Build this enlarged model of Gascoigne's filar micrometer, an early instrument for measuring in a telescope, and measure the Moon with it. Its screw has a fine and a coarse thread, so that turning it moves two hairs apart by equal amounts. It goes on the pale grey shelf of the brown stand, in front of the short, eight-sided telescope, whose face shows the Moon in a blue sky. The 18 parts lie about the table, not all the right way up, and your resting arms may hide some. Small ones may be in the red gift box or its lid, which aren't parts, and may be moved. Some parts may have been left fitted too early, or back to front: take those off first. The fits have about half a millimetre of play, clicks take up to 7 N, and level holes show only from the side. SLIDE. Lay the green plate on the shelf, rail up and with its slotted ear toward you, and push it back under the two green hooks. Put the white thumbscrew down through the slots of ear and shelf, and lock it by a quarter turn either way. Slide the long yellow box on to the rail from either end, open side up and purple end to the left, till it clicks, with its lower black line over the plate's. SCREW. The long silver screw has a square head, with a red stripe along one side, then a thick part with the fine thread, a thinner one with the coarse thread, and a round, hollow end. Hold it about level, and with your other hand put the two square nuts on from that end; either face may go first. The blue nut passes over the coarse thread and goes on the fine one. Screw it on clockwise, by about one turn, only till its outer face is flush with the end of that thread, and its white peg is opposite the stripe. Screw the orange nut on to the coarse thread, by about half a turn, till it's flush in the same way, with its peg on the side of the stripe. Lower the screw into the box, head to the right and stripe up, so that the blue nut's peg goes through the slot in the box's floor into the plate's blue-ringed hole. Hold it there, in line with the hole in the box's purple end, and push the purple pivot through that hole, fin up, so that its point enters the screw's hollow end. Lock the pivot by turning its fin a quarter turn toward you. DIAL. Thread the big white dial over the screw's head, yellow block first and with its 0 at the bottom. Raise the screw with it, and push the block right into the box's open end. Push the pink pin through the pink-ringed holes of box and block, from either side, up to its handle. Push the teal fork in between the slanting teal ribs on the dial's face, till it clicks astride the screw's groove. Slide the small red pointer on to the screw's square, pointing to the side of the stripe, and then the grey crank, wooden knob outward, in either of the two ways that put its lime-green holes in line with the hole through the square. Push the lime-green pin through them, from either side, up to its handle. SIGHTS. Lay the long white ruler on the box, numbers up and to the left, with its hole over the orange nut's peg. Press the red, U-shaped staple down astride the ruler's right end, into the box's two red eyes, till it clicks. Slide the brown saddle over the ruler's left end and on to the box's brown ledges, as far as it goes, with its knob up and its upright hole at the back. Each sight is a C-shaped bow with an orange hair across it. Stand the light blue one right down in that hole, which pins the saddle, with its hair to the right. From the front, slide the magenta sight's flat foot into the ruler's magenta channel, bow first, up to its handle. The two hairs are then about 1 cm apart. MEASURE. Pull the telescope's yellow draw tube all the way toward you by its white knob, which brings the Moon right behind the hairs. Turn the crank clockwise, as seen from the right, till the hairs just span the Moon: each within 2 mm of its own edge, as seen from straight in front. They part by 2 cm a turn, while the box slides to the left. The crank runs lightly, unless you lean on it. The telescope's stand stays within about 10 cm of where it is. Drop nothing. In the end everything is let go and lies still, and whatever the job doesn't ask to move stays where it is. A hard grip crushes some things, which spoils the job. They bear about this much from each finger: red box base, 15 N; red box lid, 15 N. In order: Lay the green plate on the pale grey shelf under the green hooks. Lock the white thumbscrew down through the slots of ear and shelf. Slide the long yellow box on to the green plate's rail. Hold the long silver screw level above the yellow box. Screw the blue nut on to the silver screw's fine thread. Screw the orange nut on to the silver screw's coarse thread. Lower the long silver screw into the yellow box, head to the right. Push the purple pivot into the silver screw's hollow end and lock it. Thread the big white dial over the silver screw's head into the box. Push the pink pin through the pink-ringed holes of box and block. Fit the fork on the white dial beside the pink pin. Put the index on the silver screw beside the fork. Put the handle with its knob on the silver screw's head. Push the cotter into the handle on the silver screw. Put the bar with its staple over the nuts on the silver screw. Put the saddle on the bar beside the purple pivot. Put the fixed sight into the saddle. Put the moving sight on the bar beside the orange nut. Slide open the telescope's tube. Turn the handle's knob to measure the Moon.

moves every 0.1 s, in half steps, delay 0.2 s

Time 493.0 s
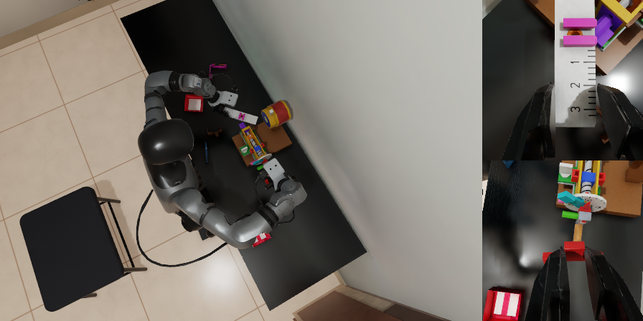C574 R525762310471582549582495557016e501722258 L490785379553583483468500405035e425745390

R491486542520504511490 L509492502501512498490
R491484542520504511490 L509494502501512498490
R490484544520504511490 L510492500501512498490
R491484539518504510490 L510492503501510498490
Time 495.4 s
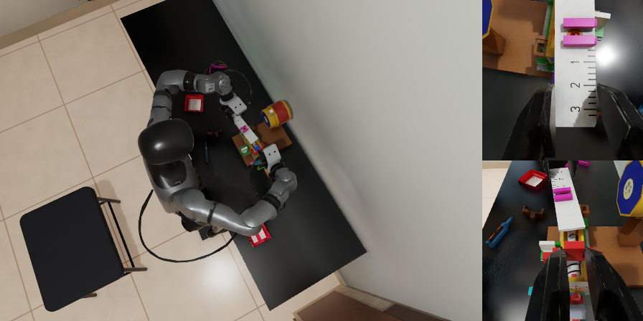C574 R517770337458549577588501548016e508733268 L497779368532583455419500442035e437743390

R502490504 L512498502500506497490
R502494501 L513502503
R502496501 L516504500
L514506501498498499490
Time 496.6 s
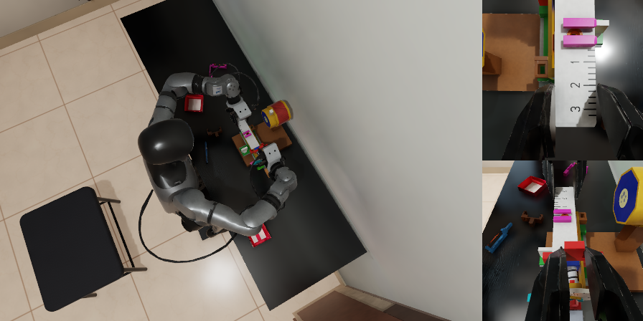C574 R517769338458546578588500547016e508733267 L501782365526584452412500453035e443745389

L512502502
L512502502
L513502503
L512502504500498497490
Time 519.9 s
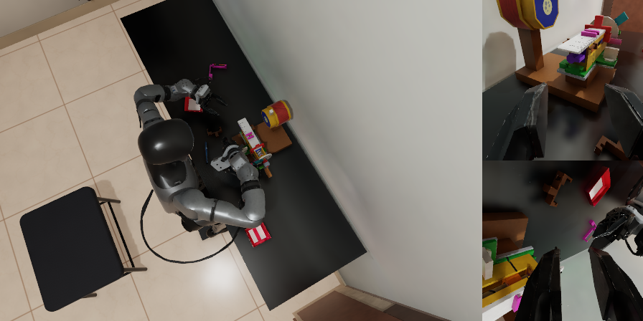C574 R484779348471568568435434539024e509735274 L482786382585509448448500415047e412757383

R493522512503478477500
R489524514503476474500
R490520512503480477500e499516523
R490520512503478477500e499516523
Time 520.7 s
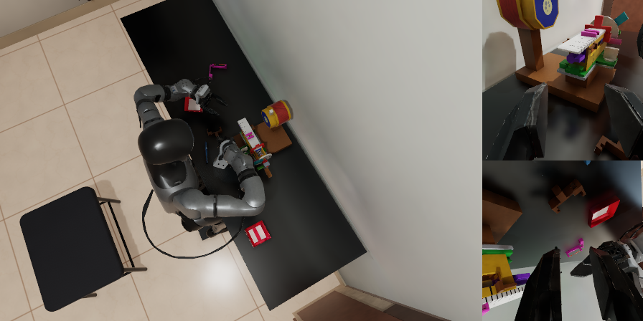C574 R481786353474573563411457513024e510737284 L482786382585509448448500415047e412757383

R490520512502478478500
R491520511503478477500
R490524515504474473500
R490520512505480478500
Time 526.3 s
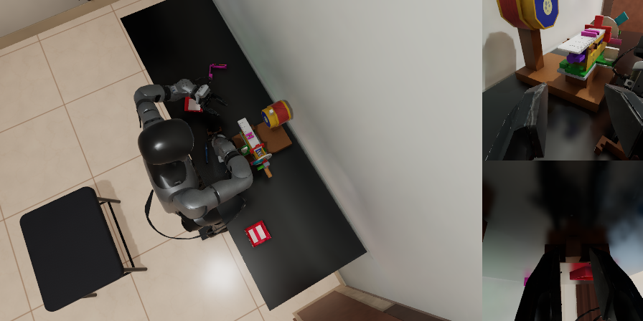C574 R473813366482580558405500470024e500750306 L482786382585509448448500415047e412757383

R502506504e495494509
Re498492509
hold
hold
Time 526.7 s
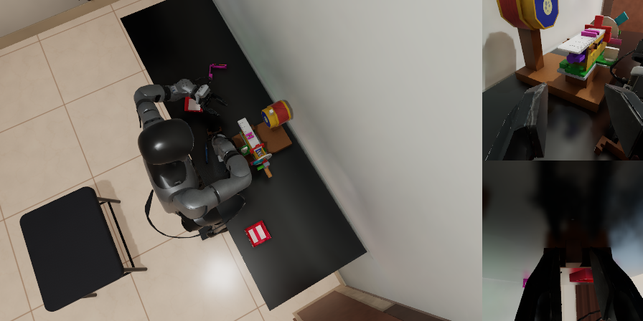C574 R473814367482580558405501470024e499751307 L482786382585509448448500415047e412757383

hold
hold
R500500500500500500476
R500500500500500500476
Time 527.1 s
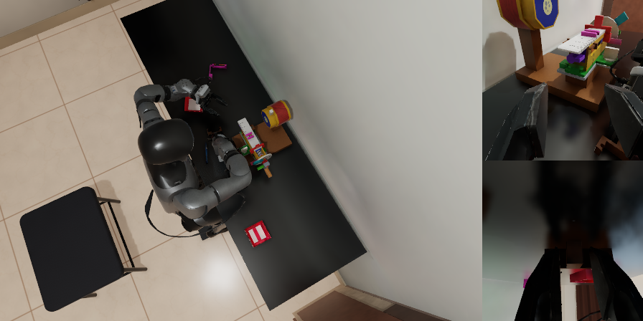C574 R473814367482580558405500470024e499750307 L482786382585509448448500415047e412757383

R500500500500500500488
R500500500500500500489
R500500500500500500489
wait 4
R500488500
R500476500
R498466499
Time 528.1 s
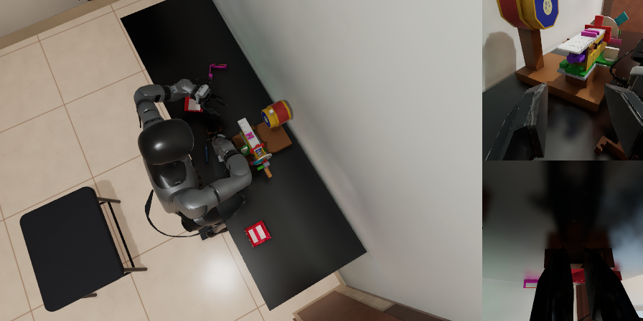C574 R473814367482580558405500470012e499749308 L482786382585509448448500415047e412757383

R501464498
R501464498
R500474500
R500474500
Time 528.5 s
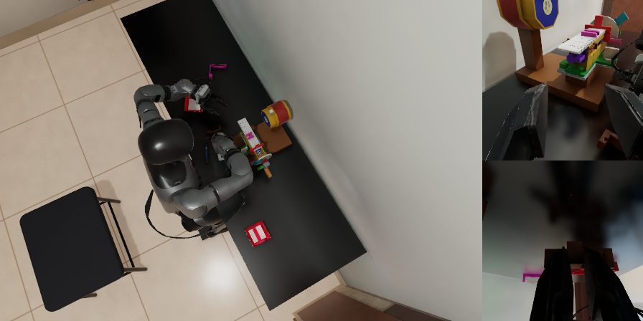C574 R473809367481580557405500469012e500746307 L482786382585509448448500415047e412757383

R503472500499504504490
R504466498501506506490
R503464500499508507490
R500474500499506504490
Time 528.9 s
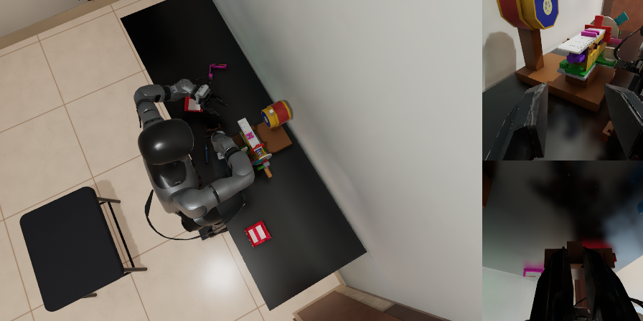C574 R473804367481580557404498470012e501743307 L482786382585509448448500415047e412757383

R501474498498512512490
R505470497496520517490
R507472498497520516490
R503472497496522520490
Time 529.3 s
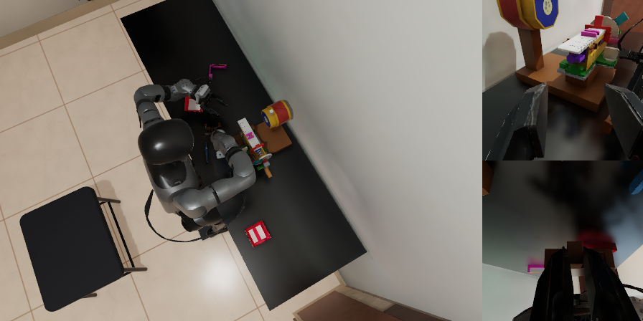C574 R473800367480579557403494475012e502741306 L482786382585509448448500415047e412757383

R505468497497528526490
R508464496495534532490
R505464494493534533490
R504464495493534533490
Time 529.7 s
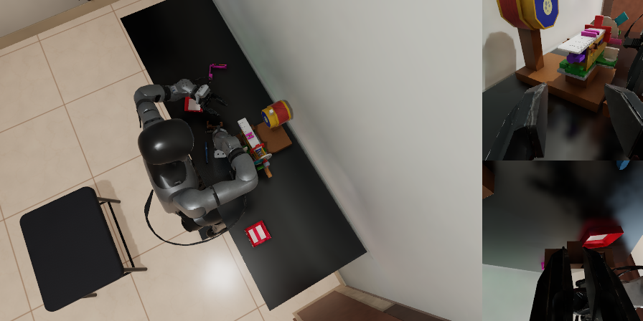C574 R475795366479578558402479493012e504740302 L482786382585509448448500415047e412757383

R505464494495536535490
R505462497495536535490
R505462497496536533490
R504462498496534533490
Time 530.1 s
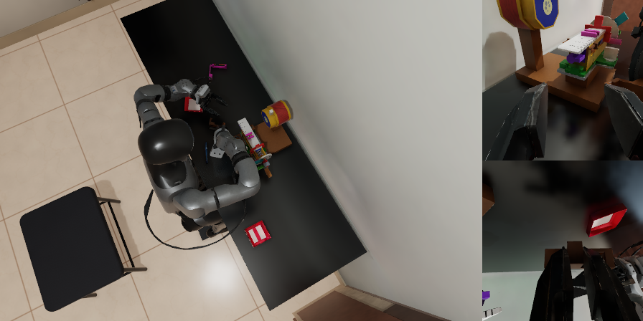C574 R476790365477577559408464511012e506740299 L482786382585509448448500415047e412757383

R505464497495534535490
R507466498493534533490
R507468501493536533490
R507472504493536533490
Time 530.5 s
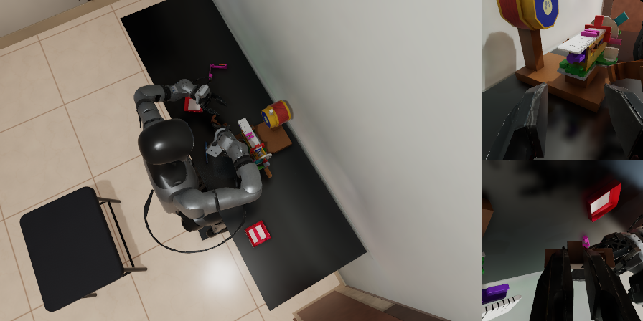C574 R477784364475575562422447533012e507741294 L482786382585509448448500415047e412757383

R511474506495534535490
R511478509494534536490
R512480510492534535490
R513482513492534535490
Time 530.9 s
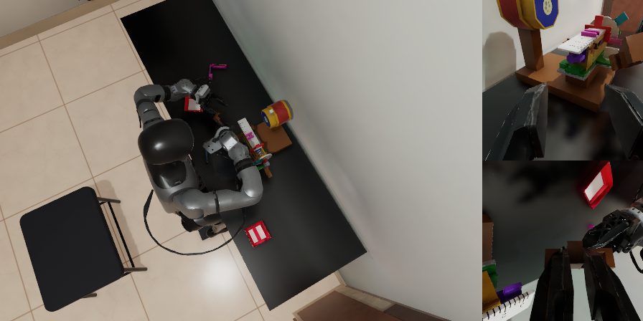C574 R478781364473573563439436548012e508742293 L482786382585509448448500415047e412757383

R513484513492534535490
R511484514492534535490
R513484513492534535490
R513482513493534533490
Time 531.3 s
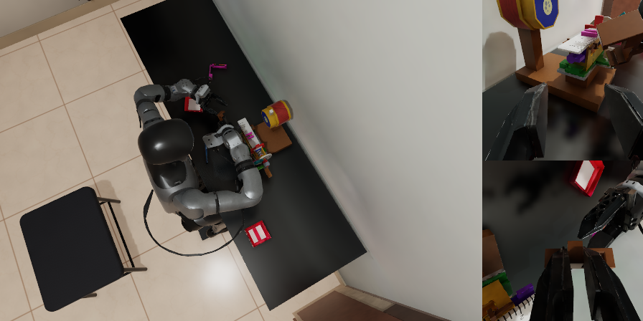C574 R480779366472571565464430561012e508744292 L482786382585509448448500415047e412757383

R511484512493534533490
R510482513493532533490
R508482512492532535490
R510482513492532535490
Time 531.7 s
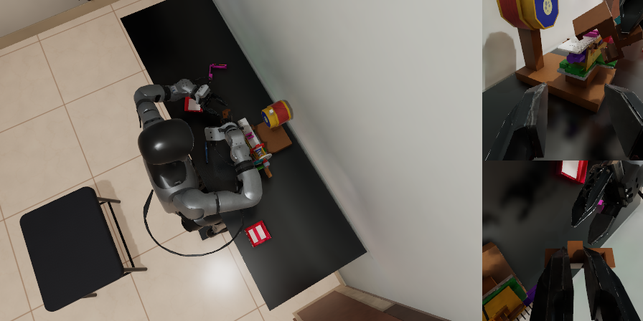C574 R482778368472569567495429570012e507747292 L482786382585509448448500415047e412757383

R514484511492534535490
R514484511492532535490
R514484511493532533490
R511484512493532533490
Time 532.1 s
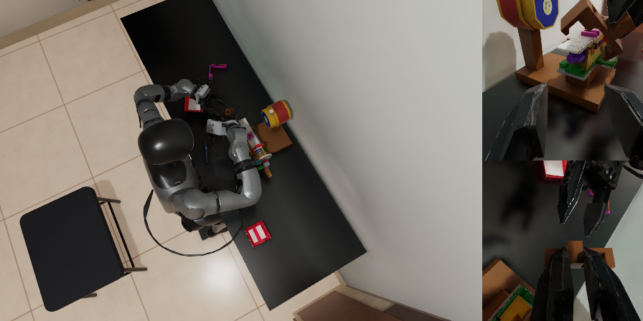C574 R484776370472567569519434573012e507748293 L482786382585509448448500415047e412757383

R513486513493534533490
R514486514494534536490
R517488514494534536490
R520494514492532535490
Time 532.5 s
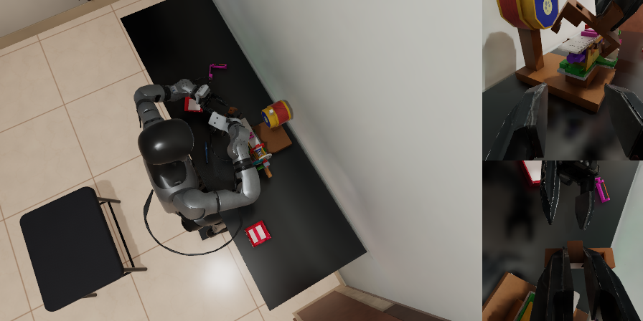C574 R486774372472565570548446569012e505750295 L482786382585509448448500415047e412757383

R520496516493532533490
R523502519493532533490
R525504517495532535490
R525506517495530535490
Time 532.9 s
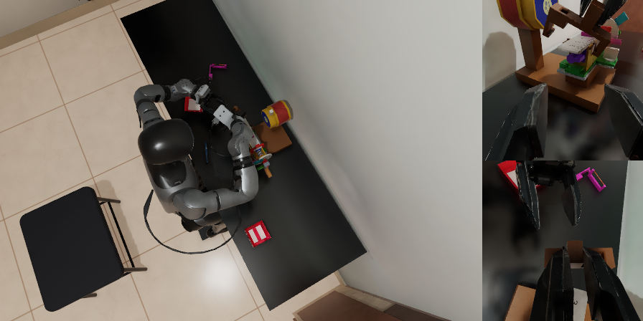C574 R488774375473564572567459562012e504752297 L482786382585509448448500415047e412757383

R523504516495528532490
R518502512497522523490
R517502511496520520490
R514504511498518522490
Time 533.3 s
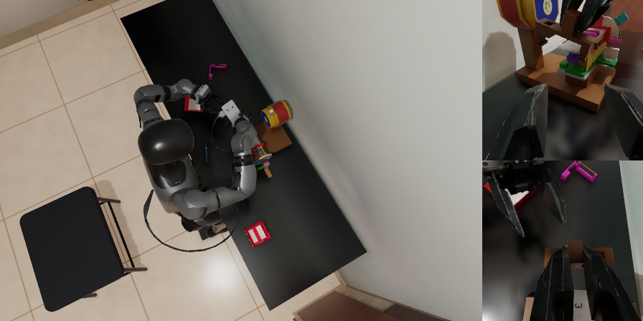C574 R492776378473562574584477550012e502754300 L482786382585509448448500415047e412757383

R516504513497518523490
R508500509499512517490
R508502506498510512490
R505504507501506508490
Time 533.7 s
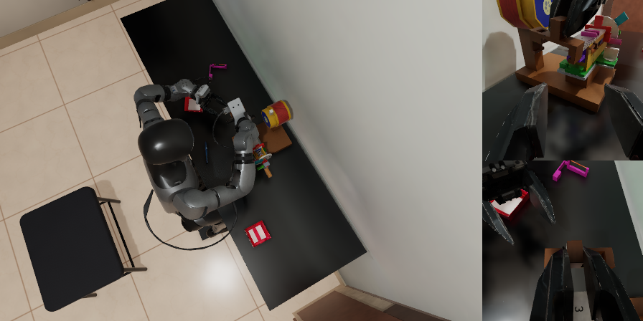C574 R494778379474561575591489541012e500755302 L482786382585509448448500415047e412757383

R505506507501506508490
R503506505501506508490
R503504505502506507490
R501504506501504506490
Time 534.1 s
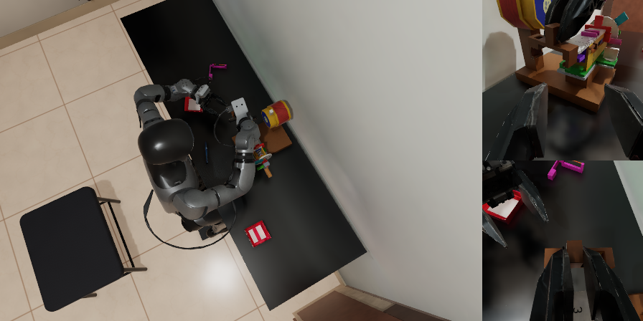C574 R496779380475561575593495536012e499756303 L482786382585509448448500415047e412757383

hold
R500498500
R500496497
R499498494
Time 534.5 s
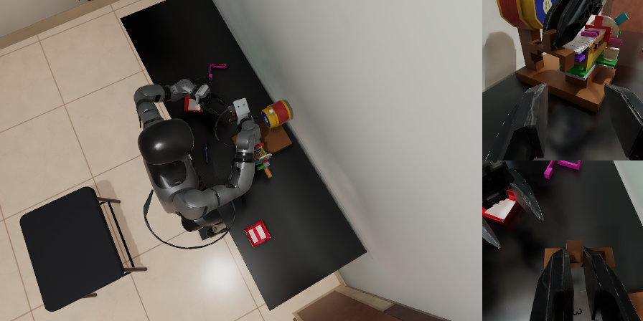C574 R496781381475561575594498533012e499757303 L482786382585509448448500415047e412757383

R502498491
R501496493
R501496493
R501498493
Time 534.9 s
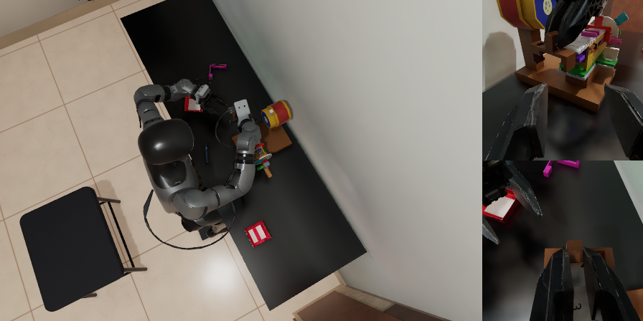C574 R497781380476561575595498532012e499757302 L482786382585509448448500415047e412757383

R501498493
R498496496
R497496497
R496496499
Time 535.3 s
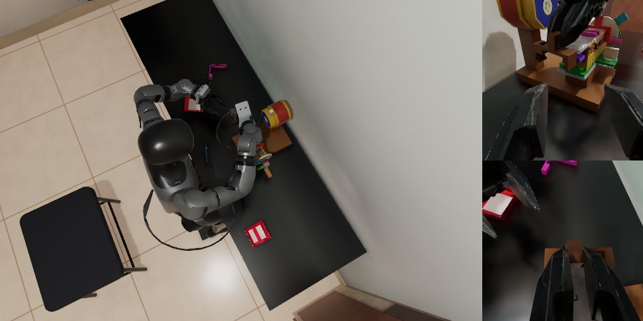C574 R498782378476561576595498532012e500758301 L482786382585509448448500415047e412757383

R497496500
R497496500
R497496500
R497496500
hold
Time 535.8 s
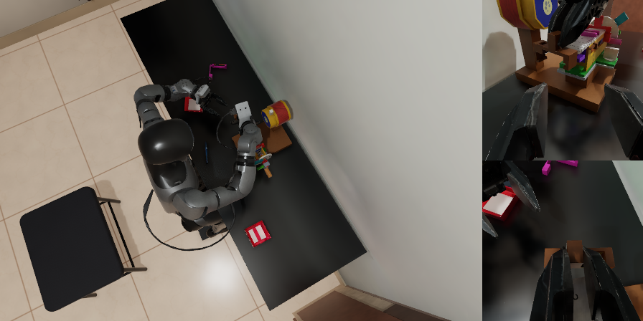C574 R498782378476560576595498532012e500758301 L482786382585509448448500415047e412757383

hold
hold
hold
R501500496
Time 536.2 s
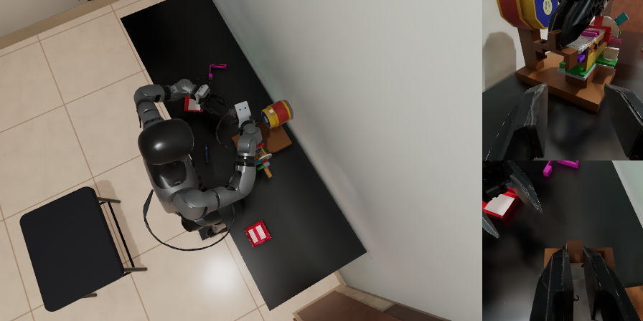C574 R498781378475560576594497533012e500758300 L482786382585509448448500415047e412757383

R501502493502500501490
R502502491
R502500491
R501498496
R501498496
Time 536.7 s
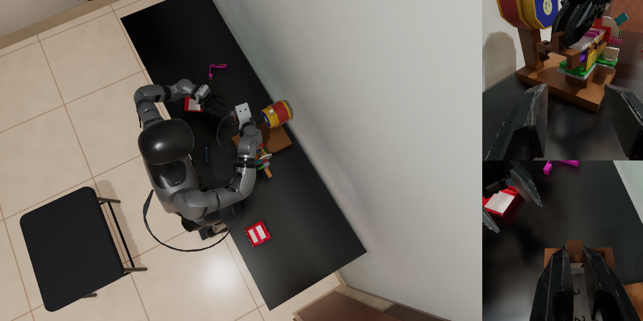C574 R498782377475560576594497533012e500759299 L482786382585509448448500415047e412757383

R501498496
R498496496
R497496497
R497498497500496503490
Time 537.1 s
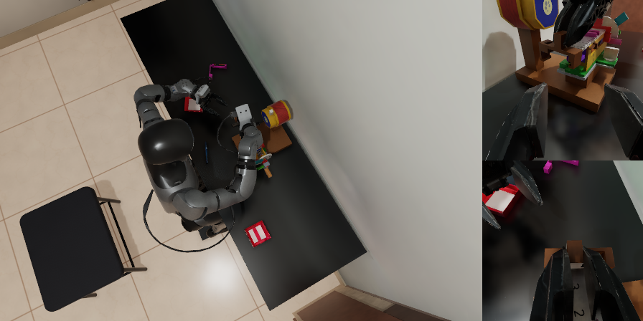C574 R498782376475560576594497533012e500759298 L482786382585509448448500415047e412757383

R499500494499490502490
R502500494499486502490
R504498495498482499490
R505498497498486499490
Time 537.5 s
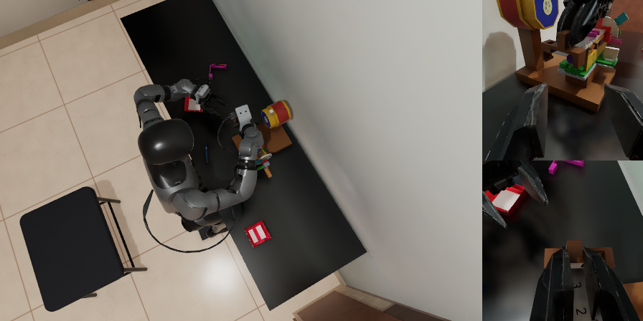C574 R498782375471559575593498537012e501759298 L482786382585509448448500415047e412757383

R508500494500490497490
R509500492500494497490
R509498495
R507500498
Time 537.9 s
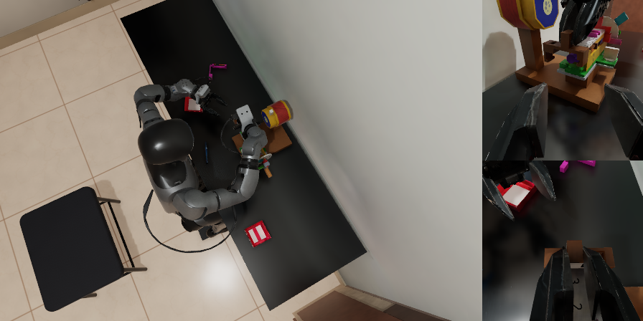C574 R498782374464559572589499545012e502757298 L482786382585509448448500415047e412757383

R507498501
R507498501
R507498501
R506498502
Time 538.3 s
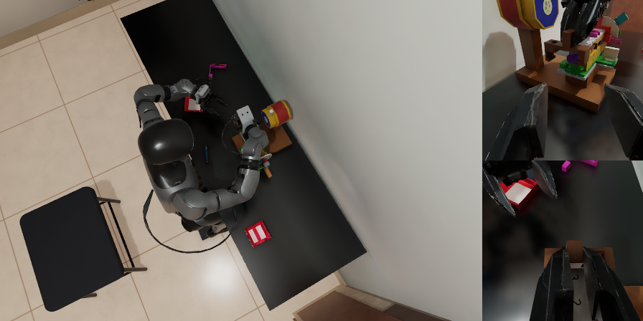C574 R498782373463559572589499546012e502757297 L482786382585509448448500415047e412757383

R504498501
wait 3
R503500497
R505500491500498500490
R506500489
R503500490
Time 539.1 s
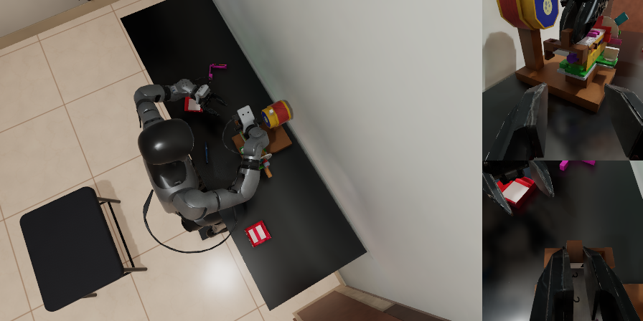C574 R499782373464560572589498546012e502756297 L482786382585509448448500415047e412757383

R502502491
R503502490
R501502493
R501502493500498503490
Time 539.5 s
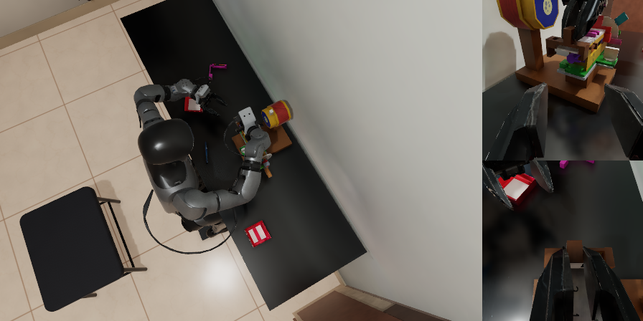C574 R500782371464560571589498546012e503756296 L482786382585509448448500415047e412757383

R501502493
R503502490
R506504489
R503502490
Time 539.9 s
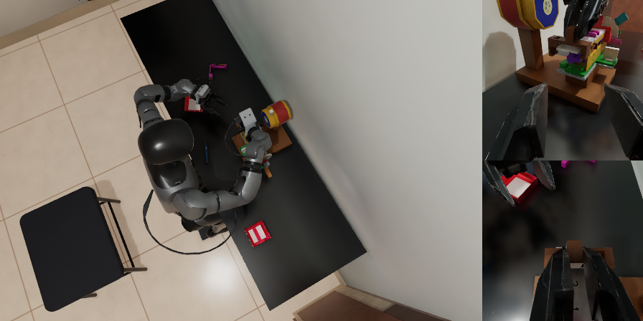C574 R501782370463560571588498547012e503756295 L482786382585509448448500415047e412757383

R502500491
R503500490
R501502493
R498502496
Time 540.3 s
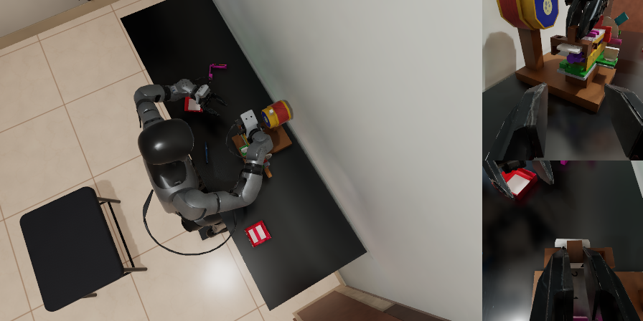C574 R502782369464560571588498547012e503756293 L482786382585509448448500415047e412757383

hold
hold
hold
hold
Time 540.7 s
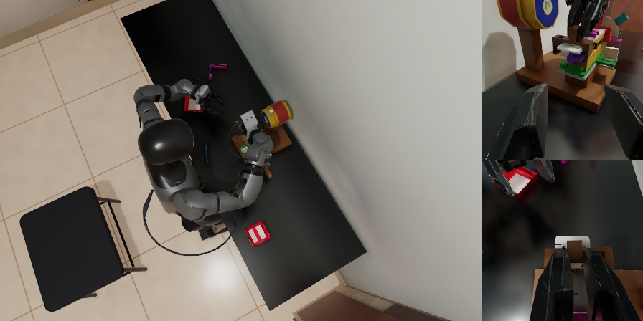C574 R502782368463560571588498547012e503757293 L482786382585509448448500415047e412757383

hold
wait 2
R500500497497498503490
R501500496
R501500496
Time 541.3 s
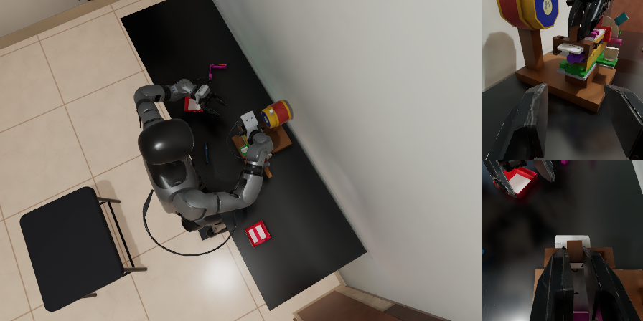C574 R502782368463560571588499547012e503757293 L482786382585509448448500415047e412757383

R501498498
R501498498
R501498498
R503498497
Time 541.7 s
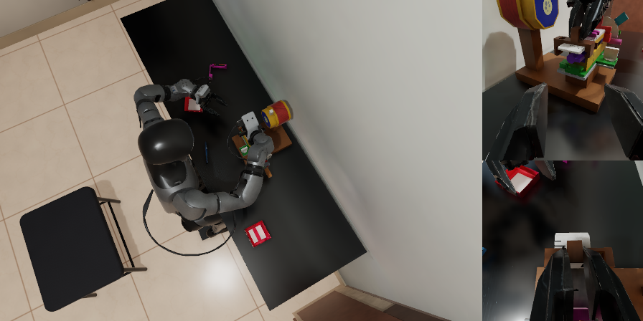C574 R502782367462560570588500548012e504757292 L482786382585509448448500415047e412757383

hold
R501498496
R504498493
R502500494
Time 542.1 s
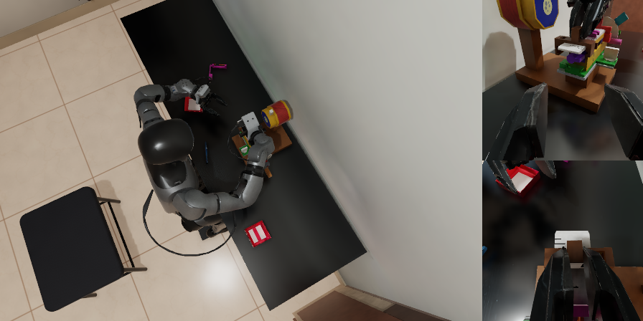C574 R502782367462560570588500548012e504757292 L482786382585509448448500415047e412757383

hold
hold
hold
hold
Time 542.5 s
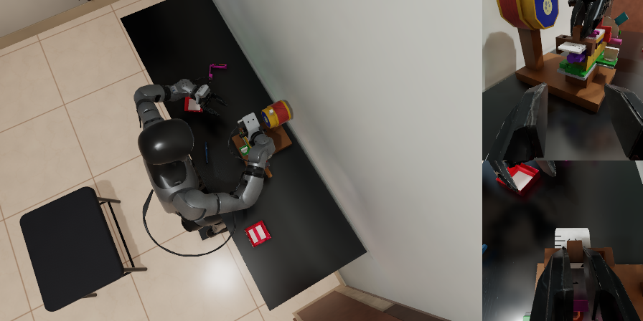C574 R503782366462560570588500548012e504757291 L482786382585509448448500415047e412757383

R503500497
R502500494500502500490
R505500491
R505500491500504500490
R502500494
R502500494
R502502494
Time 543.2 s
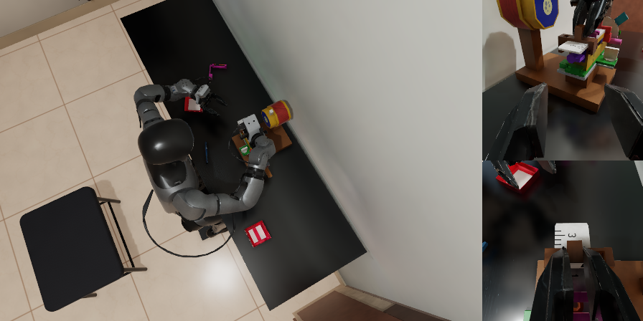C574 R503782364463560571588500547012e504757290 L482786382585509448448500415047e412757383

R504502493
R505502491
R505502494
R503502497
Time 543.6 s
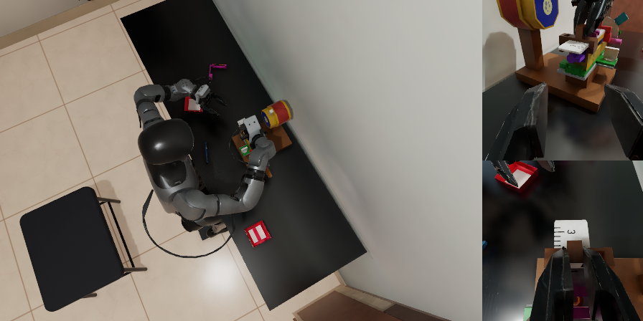C574 R504782364463560571589500546012e504757289 L482786382585509448448500415047e412757383

hold
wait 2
R501502498500500500514
R501502498500500500511
R501502498500500500508
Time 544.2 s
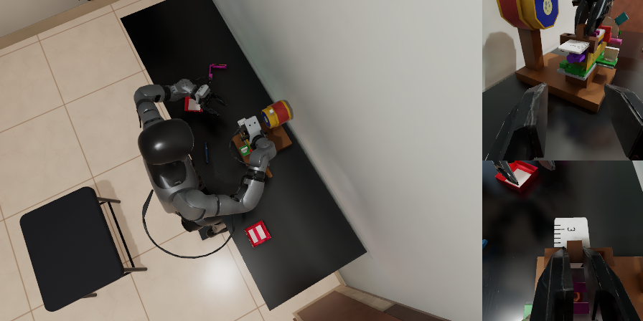C574 R504782363463560571589500546012e504757288 L482786382585509448448500415047e412757383

hold
hold
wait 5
R504490493 L497502495503504503479
R509482486 L492506491507510504479
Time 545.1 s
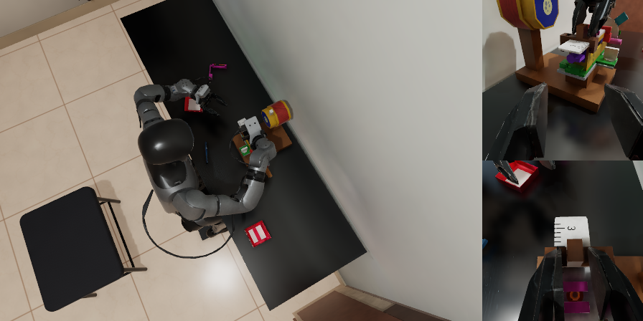C574 R504783363463560571589500546021e504757288 L482786382585509448448500415047e412757383

R510474482 L490510487509514505488
R504470483 L490512484511514506500
R504466483 L489512486509512508500
R504468483 L490512484509512508500
